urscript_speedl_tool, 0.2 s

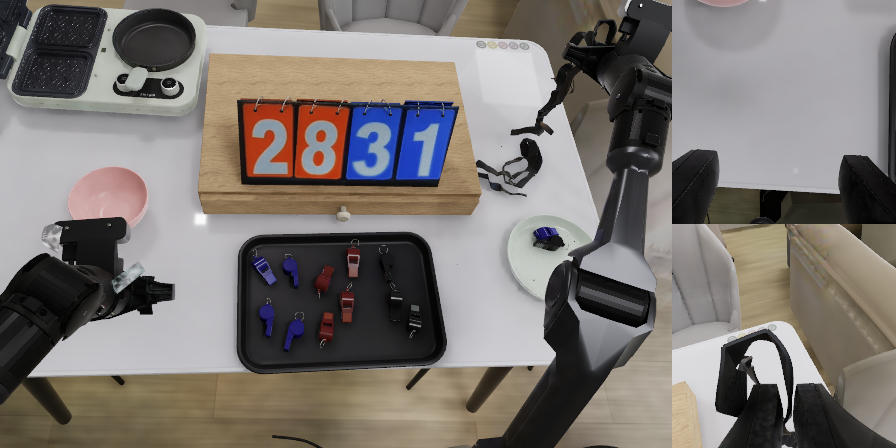R 465 546 616, 25 45 86, 96 2 -29, 4. L -219 671 248, -3 92 39, 100 1 5, 59. Camera 869, 8 88 47, 100 -10 0

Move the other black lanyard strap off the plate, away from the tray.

speedl(in_tool([-0.263, -0.009, 0.100, 0.01, -0.67, -0.02]), a=5) # right
rq_move(255) # right
speedl(in_tool([0.000, 0.000, 0.000, 0.00, 0.00, 0.00]), a=5) # left
rq_move(73) # left
